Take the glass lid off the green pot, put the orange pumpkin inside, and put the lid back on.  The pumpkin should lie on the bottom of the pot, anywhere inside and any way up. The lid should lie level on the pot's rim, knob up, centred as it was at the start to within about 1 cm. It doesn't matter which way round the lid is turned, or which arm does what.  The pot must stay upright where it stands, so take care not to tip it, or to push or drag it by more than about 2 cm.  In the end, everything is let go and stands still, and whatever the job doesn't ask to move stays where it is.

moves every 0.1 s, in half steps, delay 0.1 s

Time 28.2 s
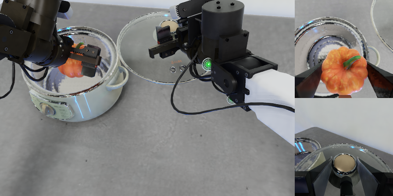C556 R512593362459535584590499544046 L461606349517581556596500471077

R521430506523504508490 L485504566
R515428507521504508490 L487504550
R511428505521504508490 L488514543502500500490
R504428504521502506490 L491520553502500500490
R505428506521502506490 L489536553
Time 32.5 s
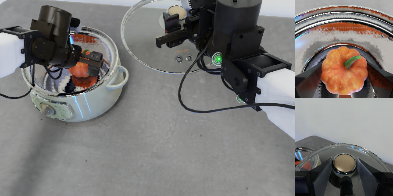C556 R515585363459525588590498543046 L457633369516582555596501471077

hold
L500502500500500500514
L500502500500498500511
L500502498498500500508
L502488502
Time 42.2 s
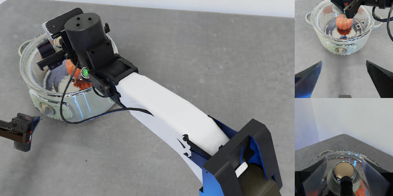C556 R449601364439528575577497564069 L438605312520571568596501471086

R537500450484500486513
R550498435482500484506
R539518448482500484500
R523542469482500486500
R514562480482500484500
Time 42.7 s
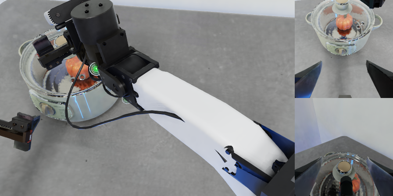C556 R456588354439528574577497564086 L438605312520571568596501471086

R514562480482500484500
R516550480482502486500
R514546480485502487500
R511554485485500487500
R507558489484500486500
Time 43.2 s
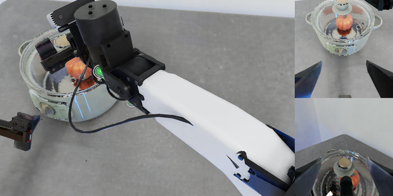C556 R458588352439530574577497564086 L438605312520571568596501471086

R507556491485502487500
R507556491485502487500
R507556491485502487500
R507554491485502487500
R507554491485502487500
R507554491485502487500
R507554491485502487500
R507556491485502487500
R505546493487500489500
R504530496491500493500
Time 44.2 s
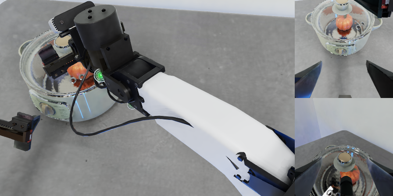C556 R459591351441534573577497564086 L438605312520571568596501471086

R502524498493500495500
R502522498493500495500
R502522498493500495500
R502522498493500495500
R502524498493500495500
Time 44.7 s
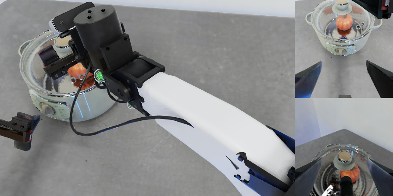C556 R459592351441535572577497564086 L438605312520571568596501471086

R502524498493500495500
R502524498493500495500
R502524498493500495500
R502524498495500494500
R502524498495500494500
R502520500
R502520498
R502520498
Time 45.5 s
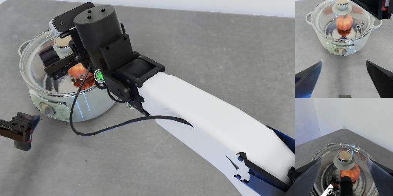C556 R459592351441536572577497564086 L438605312520571568596501471086

R502520500
R500518500
R500518500
R502518498
R502518498
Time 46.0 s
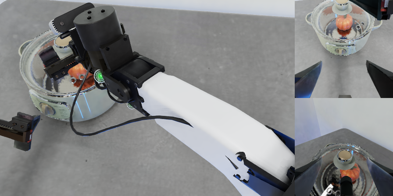C556 R459593351441536572577497564086 L438605312520571568596501471086

R502516498
R502516498
R502516500
R502518498
R502518498
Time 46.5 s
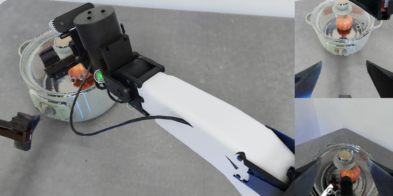C556 R459593351441536572577497564086 L438605312520571568596501471086

done
